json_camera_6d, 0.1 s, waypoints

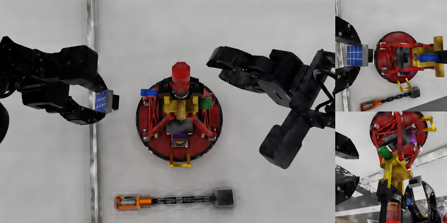R 92 -76 909, -66 -22 71, -57 -47 -67, 32. L -125 -18 958, 49 23 84, -6 97 -23, 39. Camera 1071, 0 -25 -97
{"right": {"position": [0.092, -0.076, 0.909], "rotation": [-0.489, 0.851, -0.190, -0.565, -0.475, -0.674], "gripper": 0.032}, "left": {"position": [-0.125, -0.018, 0.958], "rotation": [0.867, -0.069, -0.493, -0.056, 0.971, -0.233], "gripper": 0.039}}

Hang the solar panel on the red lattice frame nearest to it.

{"right": {"position": [0.092, -0.077, 0.909], "rotation": [-0.492, 0.850, -0.188, -0.568, -0.477, -0.671], "gripper": 0.033}, "left": {"position": [-0.089, -0.014, 0.952], "rotation": [0.832, -0.128, -0.540, -0.009, 0.970, -0.243], "gripper": 0.000}}
